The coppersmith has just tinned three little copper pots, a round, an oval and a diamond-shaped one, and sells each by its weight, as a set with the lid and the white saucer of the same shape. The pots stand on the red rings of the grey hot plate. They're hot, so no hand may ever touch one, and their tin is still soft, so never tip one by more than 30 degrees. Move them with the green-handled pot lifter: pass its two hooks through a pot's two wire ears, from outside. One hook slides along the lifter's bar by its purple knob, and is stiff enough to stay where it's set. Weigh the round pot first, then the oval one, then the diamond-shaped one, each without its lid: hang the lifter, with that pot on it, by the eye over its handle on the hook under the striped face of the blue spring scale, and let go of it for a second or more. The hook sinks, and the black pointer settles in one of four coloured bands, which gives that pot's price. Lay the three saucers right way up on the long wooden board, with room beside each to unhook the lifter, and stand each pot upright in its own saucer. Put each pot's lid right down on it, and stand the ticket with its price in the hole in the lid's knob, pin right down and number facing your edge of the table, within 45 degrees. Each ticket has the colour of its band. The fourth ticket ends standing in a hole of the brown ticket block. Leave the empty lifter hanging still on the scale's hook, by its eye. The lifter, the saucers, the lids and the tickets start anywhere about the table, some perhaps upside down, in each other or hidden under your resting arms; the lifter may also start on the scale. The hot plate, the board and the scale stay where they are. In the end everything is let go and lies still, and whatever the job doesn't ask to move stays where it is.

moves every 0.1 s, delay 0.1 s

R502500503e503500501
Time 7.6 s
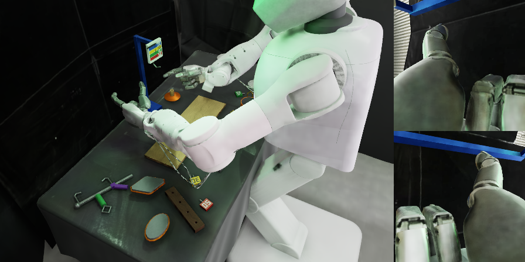C543 R471682532420499441553452430094e591637556 L435666486485486598408537491094e503634384

R510501512501498500500e511499505
R521502523503496500500e522498509
R531503534506495500500e531495512
R542505541508493499500e539492514
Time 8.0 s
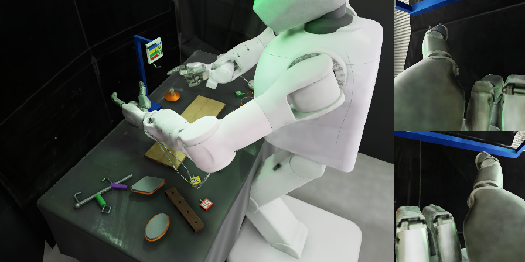C543 R478682539422500437556455431094e597636558 L435666486485486598408537491094e503634384

R553506546510491496500e546487514
R564508549513489492500e551480513
R573509550516487488500e553474510
R582509549517486484500e552467507
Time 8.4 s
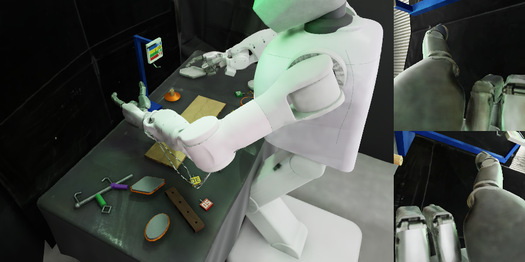C543 R502684557435518427564461434094e617630563 L435666486485486598408537491094e503634384

R589508548518486480500e549461504
R593505547520486476500e544456500
R594501545520487473500e537453496
R591494544519489471500e530453493
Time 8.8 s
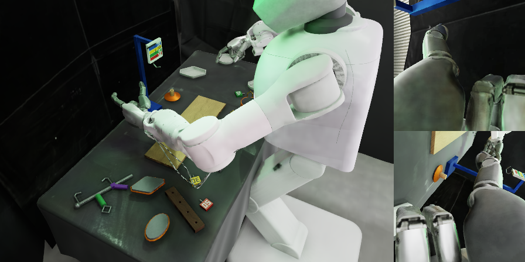C543 R541687576465556425565457438094e636613564 L435666486485486598408537491094e503634384

R584485542517491471500e523456491
R575481536515493473500e515459491
R564484528512494476500e508465492
R545483522509496482500e505475494
